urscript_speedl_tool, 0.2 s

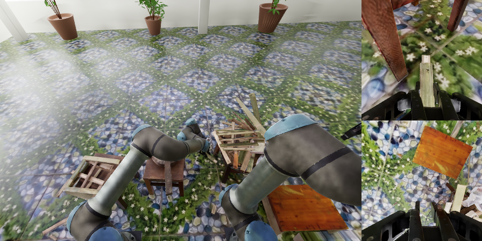R 743 619 465, -7 99 16, -93 -1 -37, 25. L 180 1132 693, 43 82 -39, -67 0 -74, 29. Camera 1150, -2 73 69, 100 3 0

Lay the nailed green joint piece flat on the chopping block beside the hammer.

speedl(in_tool([0.000, 0.000, 0.000, 0.00, 0.00, 0.00]), a=5) # right
rq_move(183) # right
speedl(in_tool([-0.004, -0.002, -0.015, 0.00, 0.00, 0.00]), a=5) # left
rq_move(254) # left
